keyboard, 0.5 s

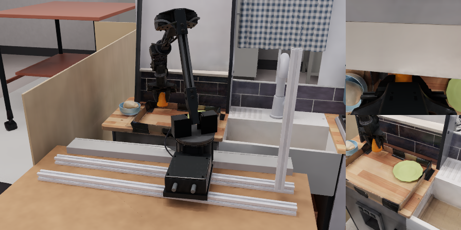R -37 432 1196, 4 97 22, 99 -1 -14, 28. Camera 483, 0 38 92, 100 0 0

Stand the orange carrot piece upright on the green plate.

> d38 f1 s20 x14
